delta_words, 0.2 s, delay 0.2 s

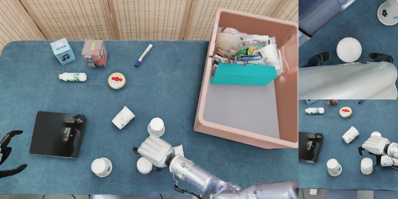R 1 757 60, -24 93 -29, -77 0 64, 72, tips -1 85 131, -10 144 143, -21 77 98, -34 85 78, -49 82 69. L -381 637 80, 41 79 46, -1 -50 87, 96, tips -11 70 140, -2 153 141, 12 80 93, 28 85 80, 45 83 72. Camera 855, 1 93 36, 100 -1 0

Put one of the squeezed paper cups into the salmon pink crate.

R left 7 down 25 near 8 tipaway 0 close 2
